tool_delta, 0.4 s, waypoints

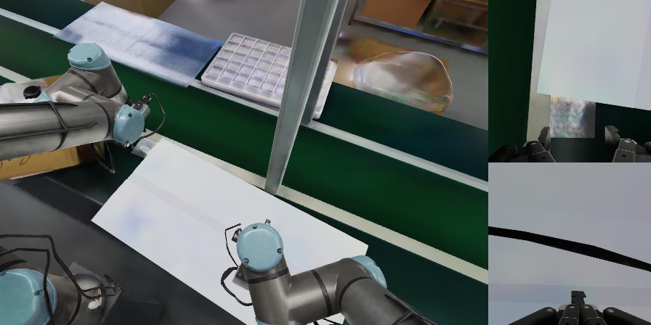R 39 740 164, 3 98 22, -90 -7 42, 0. L -338 697 491, 0 100 0, -33 0 -94, 66. Camera 759, 1 87 50, 100 -1 0

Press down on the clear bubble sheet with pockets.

R501499503500500500500 L500501508500500500499
